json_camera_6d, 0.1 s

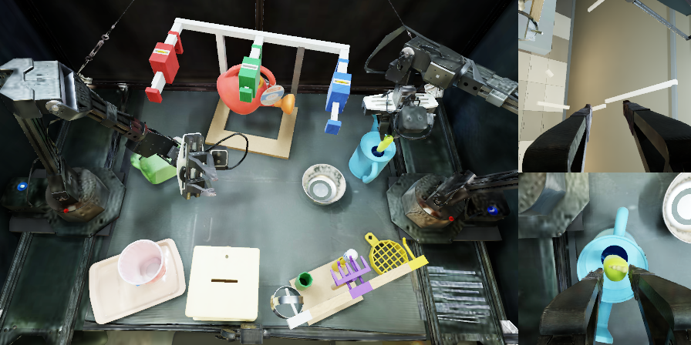R 316 -89 775, 6 70 71, -100 1 7, 20. L -97 26 649, 64 38 -66, 13 -91 -40, 27. Camera 840, 2 -45 -89
{"right": {"position": [0.316, -0.089, 0.775], "rotation": [-0.038, 0.717, -0.696, -0.998, 0.013, 0.068], "gripper": 0.020}, "left": {"position": [-0.097, 0.026, 0.649], "rotation": [0.756, -0.173, 0.631, 0.128, -0.907, -0.402], "gripper": 0.027}}

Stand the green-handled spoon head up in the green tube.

{"right": {"position": [0.313, -0.097, 0.771], "rotation": [-0.042, 0.734, -0.677, -0.998, -0.005, 0.057], "gripper": 0.000}, "left": {"position": [-0.097, 0.026, 0.649], "rotation": [0.756, -0.174, 0.631, 0.127, -0.906, -0.403], "gripper": 0.027}}
